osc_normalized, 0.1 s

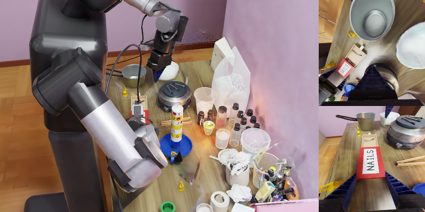R 181 85 15, 6 82 -57, 100 -8 0, 76. L 273 298 85, -25 -3 -97, 77 60 -22, 0. Camera 104 -983 1110, 11 73 -67, 99 -14 0

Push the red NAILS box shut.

[0.000, 0.000, 0.000, 0.000, 0.000, 0.000, 0.32, -0.064, 0.024, -0.050, -0.003, 0.005, -0.044, 1.00]
